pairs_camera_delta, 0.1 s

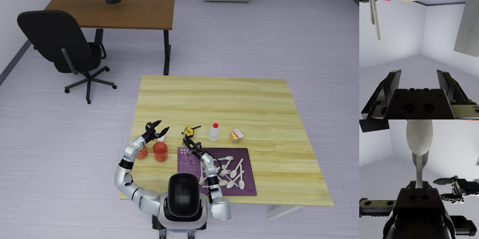R 30 110 1126, -70 -69 18, -69 59 -42, 9. L -83 28 1051, 72 -55 42, -69 -54 49, 57. Camera 1184, 1 -57 -82

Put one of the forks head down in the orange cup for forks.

R: position x=+0 y=+0 z=+0 grip=-9 | L: position x=+46 y=+28 z=-6 rotation rx=-4.3 ry=-3.9 rz=+12.0 grip=-2
